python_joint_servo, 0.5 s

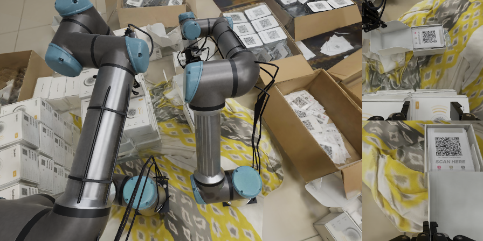R joints 91 -53 69 -78 -97 -12, 594 -86 123, -47 -13 -88, -26 97 0, 3. L joints 76 -110 97 -84 -104 -113, 372 181 410, 4 -25 -97, -99 -15 0, 56. Camera -111 41 973, 46 -2 -89, -9 -100 -2
right.servo_j([1.593, -0.925, 1.201, -1.359, -1.687, -0.210])
right.gripper.move(0.003)
left.servo_j([1.331, -1.918, 1.701, -1.457, -1.810, -1.977])
left.gripper.move(0.056)

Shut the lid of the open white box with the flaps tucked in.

right.servo_j([1.550, -1.246, 1.601, -1.803, -1.609, -0.278])
right.gripper.move(0.000)
